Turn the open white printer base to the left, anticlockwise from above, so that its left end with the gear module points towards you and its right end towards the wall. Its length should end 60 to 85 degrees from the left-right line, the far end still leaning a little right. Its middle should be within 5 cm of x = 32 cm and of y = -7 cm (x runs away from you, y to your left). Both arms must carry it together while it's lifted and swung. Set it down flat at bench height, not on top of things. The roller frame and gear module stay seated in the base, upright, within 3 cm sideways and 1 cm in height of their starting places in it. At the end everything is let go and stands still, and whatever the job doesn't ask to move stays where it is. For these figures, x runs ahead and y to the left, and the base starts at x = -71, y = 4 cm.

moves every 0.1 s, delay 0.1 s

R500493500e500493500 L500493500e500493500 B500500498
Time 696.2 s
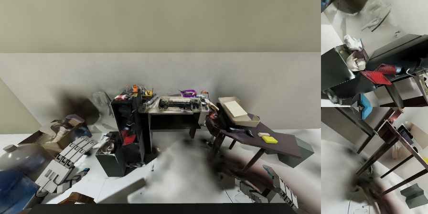C531 R620647308497564577400497498142e625637222 L383644332499562578498422562145e401641256 E500530

R500486500e500486500 L500486500e500486500
R500482500e500482500 L500482500e500482500
R500482500e500482500 L500482500e500482500
R500482500e500482500 L500482500e500482500
R500482500e500482500 L500482500e500482500
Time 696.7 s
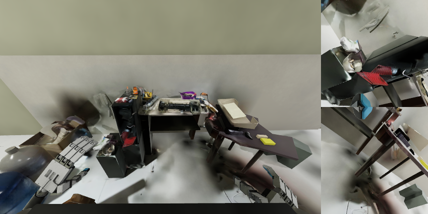C531 R620647308497564577400497498142e625638222 L383644332499562578498422562144e401642256 E500530

R500482500e500482500 L500482500e500482500
R500482500e500482500 L500482500e500482500
R500482500e500482500 L500481500e500482500
R500482500e500482500 L500482500e500482500
R500482500e500482500 L500482500e500482500
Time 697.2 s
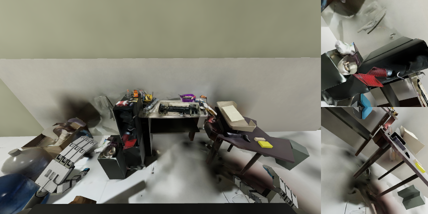C531 R620647308497564577400498498142e625638222 L383644332499562578498422562144e401642256 E500530

R500482500e500481500 L500482500e500482500
R500482500e500481500 L500482500e500482500
R500482500e500482500 L500482500e500482500
R500482500e500482500 L500482500e500482500
R500482500e500482500 L500482500e500482500
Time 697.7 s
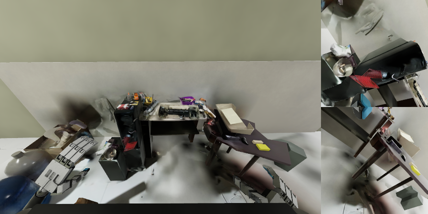C531 R620647308497564577400498498142e625638222 L383644332499562578498422562144e401642256 E500530

R500482500e500482500 L500482500e500482500
R500482500e500482500 L500482500e500482500
R500482500e500482500 L500482500e500482500
R500481500e500482500 L500482500e500482500
R500481500e500482500 L500482500e500482500
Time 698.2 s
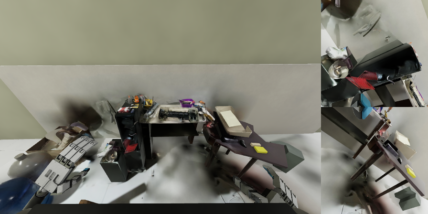C531 R620647308497564577400497498142e625638222 L383644332499562578498422562144e401642256 E500530

R500482500e500482500 L500482500e500482500
R500482500e500482500 L500482500e500482500
R500482500e500482500 L500482500e500482500
R500482500e500482500 L500482500e500482500
R500482500e500482500 L500482500e500482500
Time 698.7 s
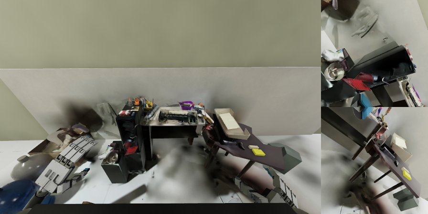C531 R620647308497564577400497498142e625638222 L383644332499562578498422562144e401642256 E500530

R500482500e500482500 L500482500e500482500
R500482500e500481500 L500482500e500481500
R500482500e500481500 L500482500e500481500
R500482500e500482500 L500481500e500482500
R500482500e500482500 L500482500e500482500
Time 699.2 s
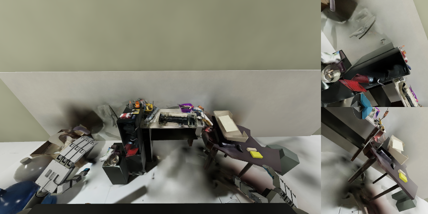C531 R620647308497564577400498498142e625638222 L383644332499562578498422562144e401642256 E500530

R500482500e500482500 L500482500e500482500
R500482500e500482500 L500482500e500482500
R500482500e500482500 L500482500e500482500
R500482500e500482500 L500482500e500482500
R500482500e500482500 L500482500e500482500
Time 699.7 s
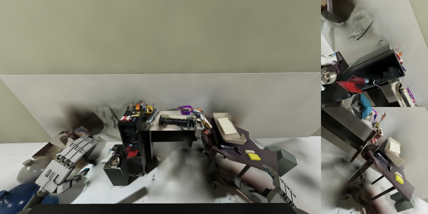C531 R620647308497564577400498498142e625638222 L383644332499562578498422562144e401642256 E500530

R500482500e500482500 L500482500e500482500
R500482500e500482500 L500482500e500482500
R500485500e500485500 L500485500e500485500
R500492500e500492500 L499492500e500492500
Re500496500 L499498500e499496500
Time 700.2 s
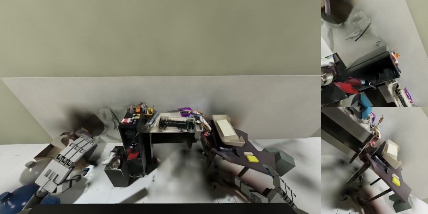C531 R620646308497564577400497498142e625638222 L383643332499562578498422562144e401642256 E500530

Re500496500 Le499496499
Re500496500 Le499496499
Re500496501 Le499496500
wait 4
L501499502e500499501
L503497506500501499500e501499502
L505494511500502497500e501498504
L508490517500502495500e501497506
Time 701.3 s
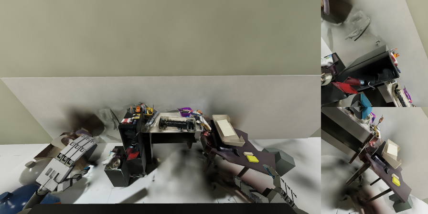C531 R620646308497564577400497498142e625638222 L384642334502562578497422562144e401642257 E500530

L511487522500503494500e502497508
L514484526499504493500e501496510
L518481530499505492500e502495512
L522479533499506491500e501494513
L526476535498508490500e501494514
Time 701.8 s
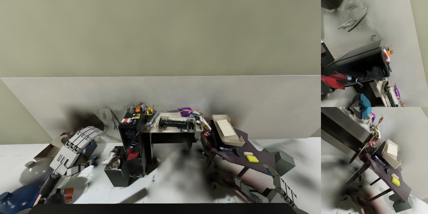C531 R620646308497564577400497498142e625638222 L392633349517562576491424564144e402639262 E500530

L531473536497509490500e501493515
L535470536497509490500e502492515
L540468536496510490500e502491516
L545467534494512491500e501490516
L549467531493512491500e500490516
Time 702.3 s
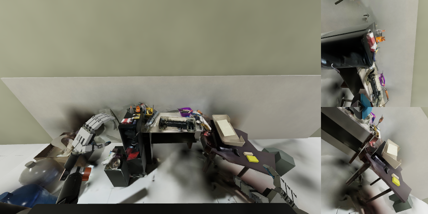C531 R620646308497564577400497498142e625638222 L412618369543563565489432573144e403635270 E500530

L553467527493513492500e500489516
L558468523491514493500e499488516
L561470519490514495500e499488516
L564474513489514497500e498488515
L564478508488513498500e497488515
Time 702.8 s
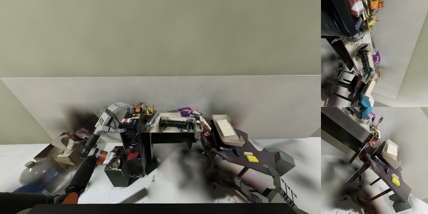C531 R620646308497564577400497498142e625638222 L443602381564566539502448586144e402629279 E500530

L565483502488512500500e496487514
L564489497487512503500e495487515
L561496493486511505500e494486515
L558503490486509507500e493486515
L553510486487508509500e493485514
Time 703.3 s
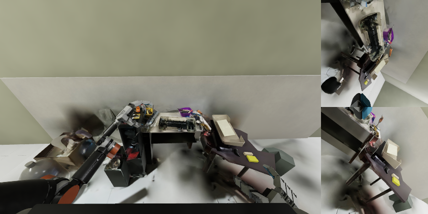C531 R620646308497564577400497498142e625638222 L476599379565576506522474594144e399623287 E500530

L547517485487506510500e492485514
L539523485487503511500e491485514
L531529485488502513500e490485513
L523533486490500514500e490484513
L514535489491498515500e490484513
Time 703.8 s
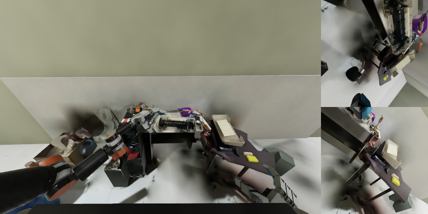C531 R620646308497564577400497498142e625638222 L496613372547587484528503596144e395615294 E500530

L507536490492497515500e490483512
L499537494494496515500e490484511
L491537499496494515500e490484510
L485534501497493514500e490484510
L481531503498493513500e490485509
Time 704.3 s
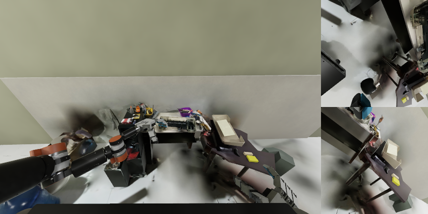C531 R620646308497564577400497498142e625638222 L494633369525594476516521596144e390606299 E500530

L477527506499493512500e492486508
L476523506500493511500e492487507
L476520507500493510500e493487506
L478516507501493509500e495488506
L480511507501494507500e496490504
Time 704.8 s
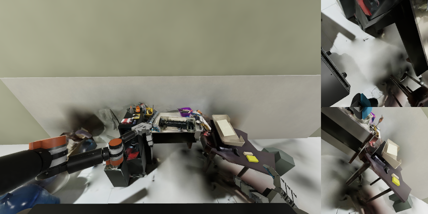C531 R620646308497564577400497498142e625638222 L481646373509597477497523597144e386600303 E500530

L484508506501496505500e496493503
L488505504501497504500e497495502
L493503502501499503500e498496501
L498501501e499498501
hold
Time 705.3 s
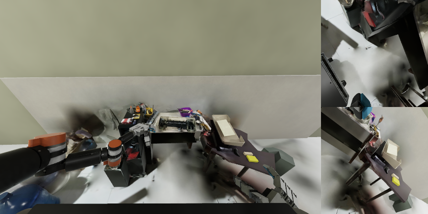C531 R620646308497564577400497498142e625638222 L476649375504598479492522597144e384597304 E500530

hold
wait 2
R500501502499500501500e499500502
R498505507497501502500e497501507
R495510514494502504500e494503515
R490514521491501506500e492504522
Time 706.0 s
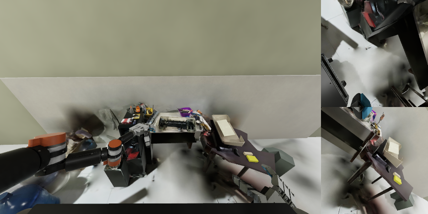C531 R619649311496568573400494500142e624639226 L476649375504598479492521597144e384597304 E500530

R485516526488500507500e490504527
R479517529486499507500e487503533
R472517531484498508500e485501538
R465516531483495508500e484499540
R459514530482492507500e484496542
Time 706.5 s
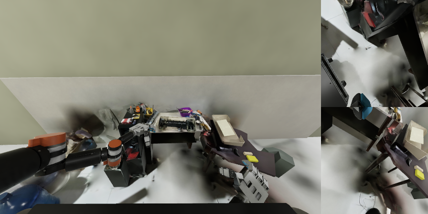C531 R607660326484586549402481501141e617640243 L476649375504598479492521597144e384597304 E500530

R454511528481490505500e483493543
R451506525482489504500e482490543
R451502520482487502500e483487541
R453499515483485500500e485486537
R457496511485485499500e486484534
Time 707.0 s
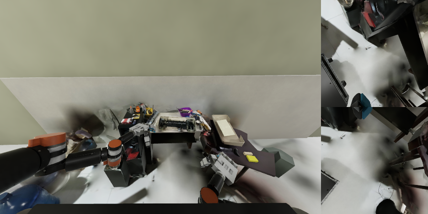C531 R582664336473596510404475487142e609635264 L476649375504598479492521597144e384597304 E500530

R462494506487486498500e486484530
R468493503489488497500e488485525
R476494502491490496500e490486520
R483494501494492497500e493490514
R490496501497495499500e496494508
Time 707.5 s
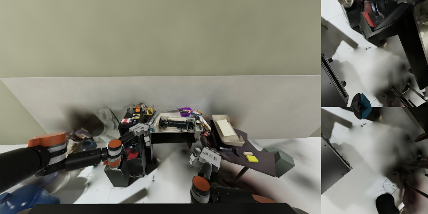C531 R567662338480597485407476472142e603628276 L476649375504598479492521597144e384597304 E500530

R496498501e499497503
hold
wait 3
B505500499
B510500498
B515500497
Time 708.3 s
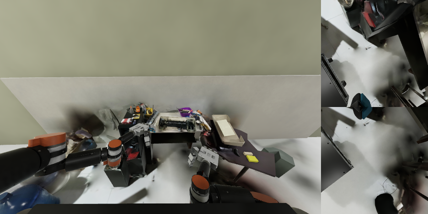C531 R566662338480597484407476471142e603627278 L476649375504598479492521597144e384597305 E500530

B519500497
B520500497
B520500496
B520500496
B520500496
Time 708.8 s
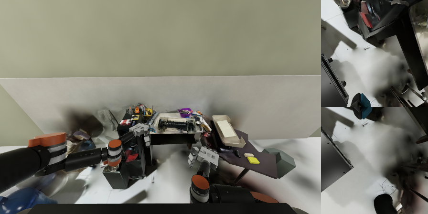C531 R566662338480597484407476471142e603627278 L476649375504598479492521597144e384597304 E500530

B520501496
B521501496
B521500496
B521500496
B521500496
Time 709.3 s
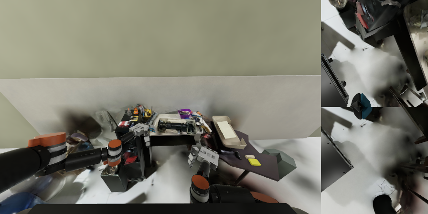C531 R566662338480597484407476471142e603627278 L476649375504598479492521597144e384597304 E500530

B520500496
B520500495
B520500495
B520500495
B521500496
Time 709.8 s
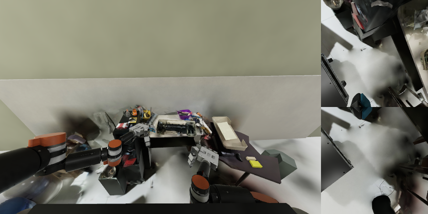C531 R566662338480597484407476471142e603627278 L476649375504598479492521597144e384597304 E500530

B521500496
B521500496
B521500496
B520500496
B520500496
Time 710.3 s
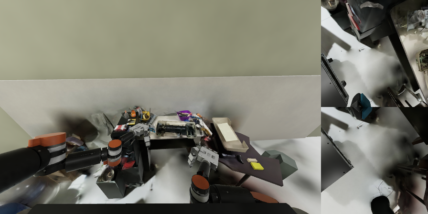C531 R566662338480597484407476471142e603627278 L476649375504598479492521597144e384597304 E500530

B520500495
B520500495
B521500496
B521499496
B521499496
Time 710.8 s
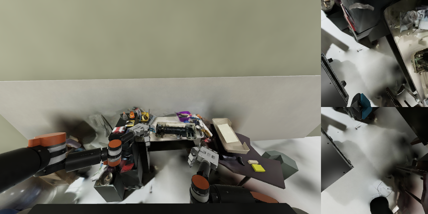C531 R566662338480597484407476471142e603627278 L476649375504598479492521597144e384597304 E500530

B521499495
B520499495
B520499496
B520499496
B520499496
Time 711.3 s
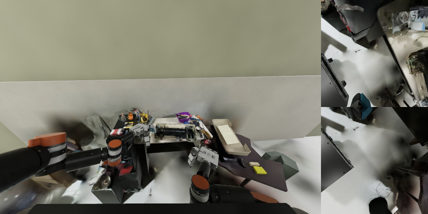C531 R566662338480597484407476471142e603627278 L476649375504598479492521597144e384597304 E500530

B521500496
B521500496
B521500495
B521499495
B520499495
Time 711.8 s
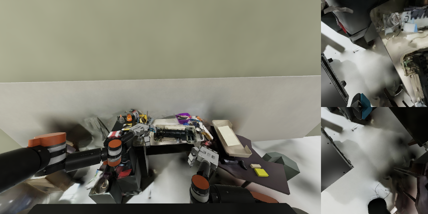C531 R566662338480597484407476471142e603627278 L476649375504598479492521597144e384597304 E500530

B520499496
B520499496
B520499496
B520499496
B521499496
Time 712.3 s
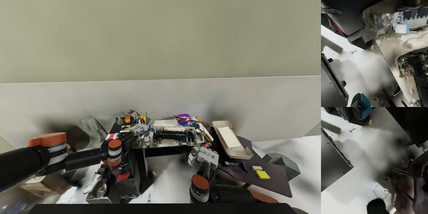C531 R566662338480597484407476471142e603627278 L476649375504598479492521597144e384597304 E500530

B521499496
B521499496
B521499495
B520500495
B520500495
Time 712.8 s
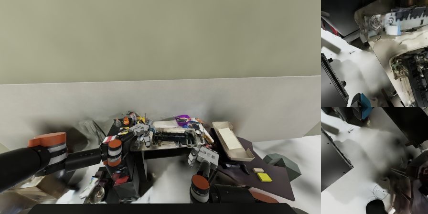C531 R566662338480597484407476471142e603627278 L476649375504598479492521597144e384597304 E500530

B520500496
B520499496
B521499496
B521499496
B521499496
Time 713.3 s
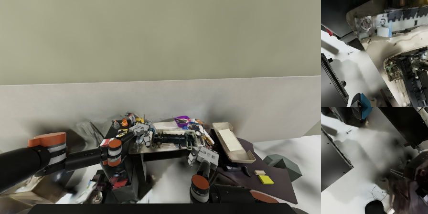C531 R566662338480597484407476471142e603627278 L476649375504598479492521597144e384597304 E500530

B520499495
B520499496
B520499496
B520499496
B521499495
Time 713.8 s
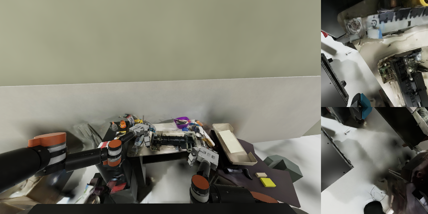C531 R566662338480597484407476471142e603627278 L476649375504598479492521597144e384597304 E500530

B521499496
B521500496
B521500495
B520500495
B520501493
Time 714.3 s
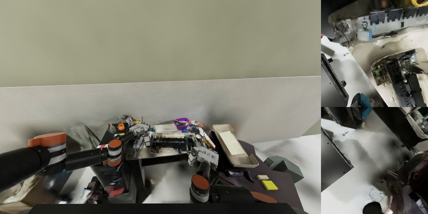C531 R566662338480597484407476471142e603627277 L476649375504598479492521597144e384597304 E500530

B520501491
B520502489
B520503488
B520504487
B520504486
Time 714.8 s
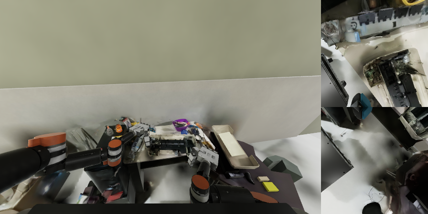C531 R566662338480597484407476471142e603627278 L476649375504598479492521597144e384597304 E500530

B519505486
B519505486
B519505486
B519506486
B519506485
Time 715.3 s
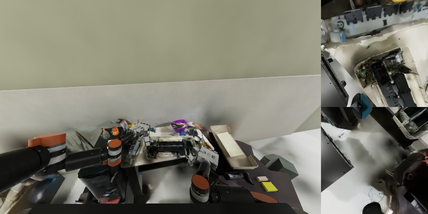C531 R566662338480597484407476471142e603627278 L476649375504598479492521597144e384597304 E500530

B520506485
B520506485
B520506486
B520506486
B519506486
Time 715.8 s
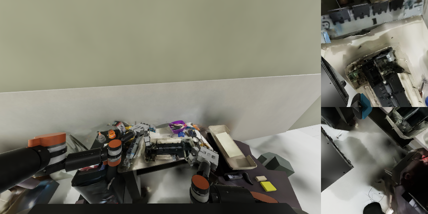C531 R566662338480597484407476471142e603627278 L476649375504598479492521597144e384597304 E500530

B519505486
B519505486
B519505485
B519506485
B519506485
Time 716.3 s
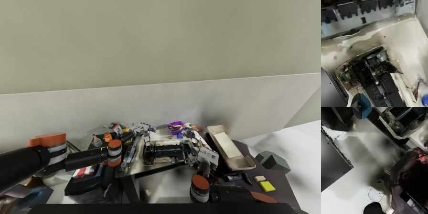C531 R566662338480597484407476471142e603627278 L476649375504598479492521597144e384597304 E500530

B519506485
B519506486
B520506486
B520506486
B520506486
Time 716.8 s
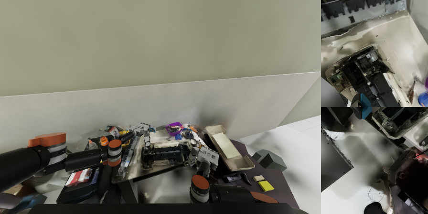C531 R566662338480597484407476471142e603627278 L476649375504598479492521597144e384597304 E500530

B519506485
B514504489
B510503492
B505502495
hold
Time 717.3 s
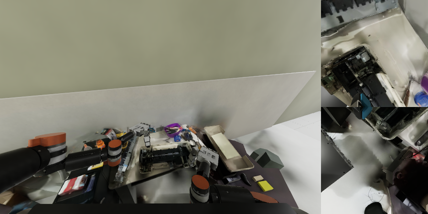C531 R566662338480597484407476471142e603627278 L476649375504598479492521597144e384597304 E500530

hold
hold
hold
hold
R501502504498499497460 L499503502500499500460
R502505509495498494460 L499507503500499500460
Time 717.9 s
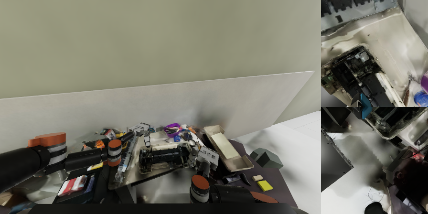C531 R566663338482597482407477471094e602626279 L476649375504598479491521597096e385598303 E500530

R503509514493497490460 L498515504500500500460
R504513518491496488460 L498521506500500499460
R504515518492496489500 L497526506
R504516517493497490496 L497528505499499500495
R503516512494498492490 L498528504499499501488
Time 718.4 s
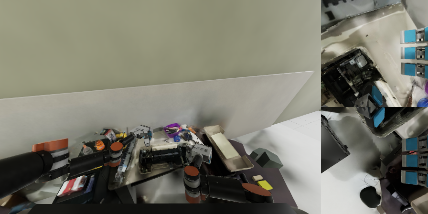C531 R568671347503594467406491467052e597622283 L475660378505598479491521597053e388605300 E500530

R501515509496498494500e489490507 L499526503
R500513505498499497500e495493506 L499522501
R501509502 L499519500
R501508500500500500491 L499514500500500500491
R500507500500500500491 L499510500500500500491
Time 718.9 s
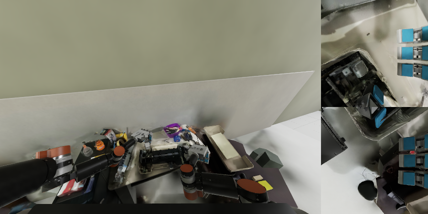C531 R568677349508593464406494466040e593619285 L475671379505598479491522597041e392611296 E500530

R500504500500500499489 L499507500500500500488
R500503499500500499493 L500505500500500500493
R500502499500500500489e502496506 L500503500500500500489
R500501500499500500493e503495507 L500501499500500500493
R501499502500500500491 L500500500500500500490
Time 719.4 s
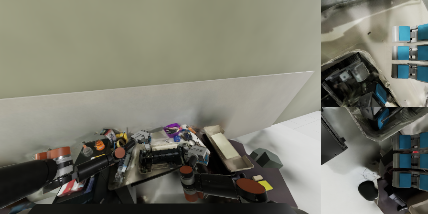C531 R568679349509592463406495466015e593619285 L475673379505598479491522597014e393612296 E500530

R500499500500500500494 L500500500500500500494
hold
hold
hold
hold
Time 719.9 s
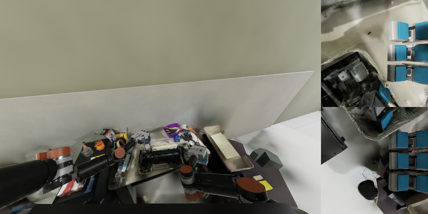C531 R568679349509592463406495466007e593618286 L474673379505598479491522597007e393612296 E500530

hold
R500500500500500500492 L500500500500500500492
R500500500500500500492 L500500500500500500492
hold
hold
hold
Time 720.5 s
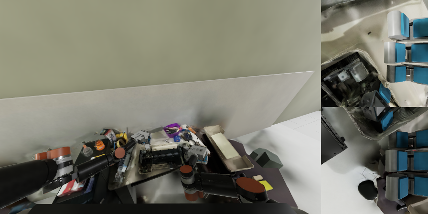C531 R568679349509592463406495466000e593618286 L475673379505598479491522597000e393612296 E500530

hold
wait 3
R499495500 L500495500
R499491500 L500491500
R500485501 L501486499
R500481501 L501481499
